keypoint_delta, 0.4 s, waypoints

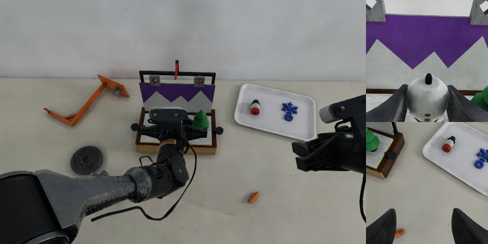R 255 392 227, -20 76 61, 95 -1 31, 55. L -18 501 378, 5 33 94, 100 0 -5, 38. Camera 628, 0 81 58, 100 0 0

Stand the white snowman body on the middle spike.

R500500500496500499504500502 L502502504492503500502502498
